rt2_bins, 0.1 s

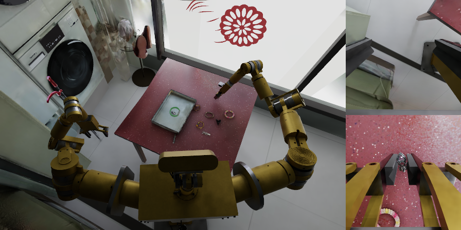R 640 -299 45, 19 20 -96, 71 -70 0, 15. L 346 485 91, -2 -1 -100, 1 -100 1, 91. Camera -160 41 1217, 49 -1 -87, -4 -100 -1

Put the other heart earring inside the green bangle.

0 128 130 132 127 127 130 229 128 128 128 128 128 128 0
